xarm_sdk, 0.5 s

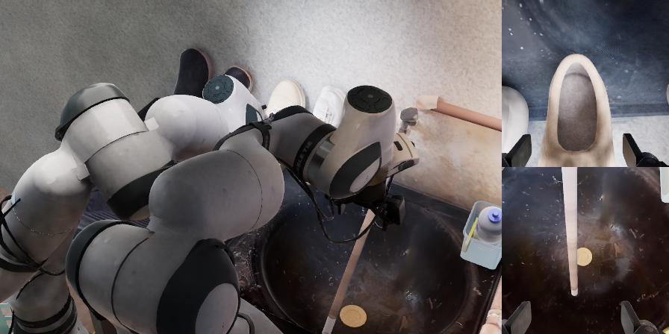R 399 -260 201, 24 0 -97, 0 -100 0, 89. L 643 74 103, 61 -3 -79, 8 100 2, 89. Camera -465 -487 1085, 66 37 -65, 49 -87 0
right.set_servo_cartesian([399.0, -260.2, 200.8, -179.9, -14.0, -0.3])
right.set_gripper_position(848)
left.set_servo_cartesian([643.3, 73.8, 102.8, 178.7, 37.6, 174.5])
left.set_gripper_position(850)

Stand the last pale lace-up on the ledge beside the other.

right.set_servo_cartesian([399.0, -260.1, 200.7, -180.0, -14.0, -0.4])
left.set_servo_cartesian([640.7, 74.3, 101.9, 178.8, 37.3, 174.6])
